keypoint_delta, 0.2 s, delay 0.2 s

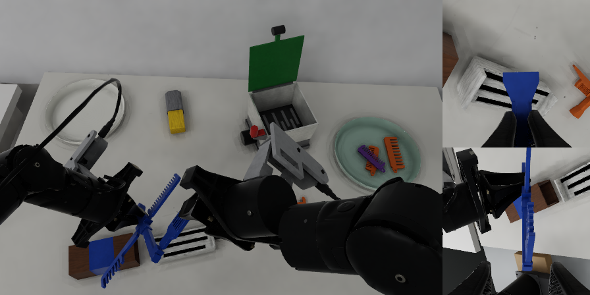R -24 408 141, -62 76 17, 71 64 -27, 39. L -141 564 199, 46 88 9, 59 -38 71, 12. Camera 688, 0 86 51, 100 0 0

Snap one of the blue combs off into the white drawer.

R500508500498499501504504497 L500502501493505491506497507
